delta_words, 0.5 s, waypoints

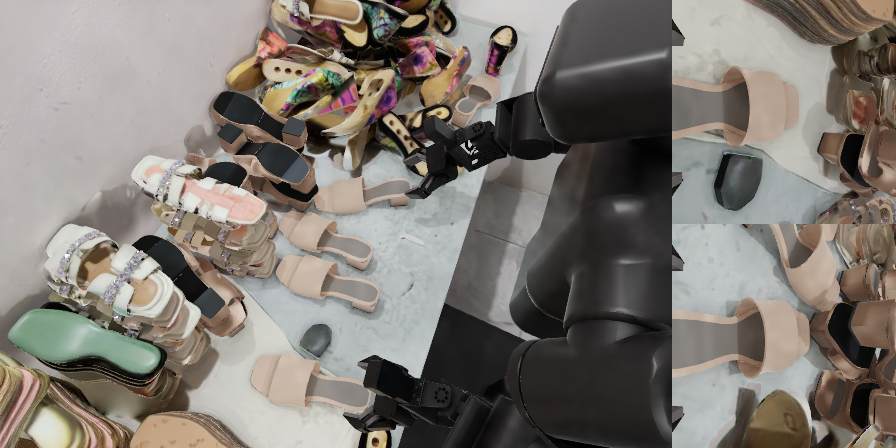R 174 837 621, -73 69 2, 3 0 100, 87. L 39 831 138, -70 68 22, 30 0 95, 84. Camera 929, 0 86 51, 100 0 0

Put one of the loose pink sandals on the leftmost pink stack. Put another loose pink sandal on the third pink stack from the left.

R left 8 down 7 away 6 ccw 3 tipright 1 close 1 L right 8 down 7 near 5 ccw 2 tipright 1 open 1
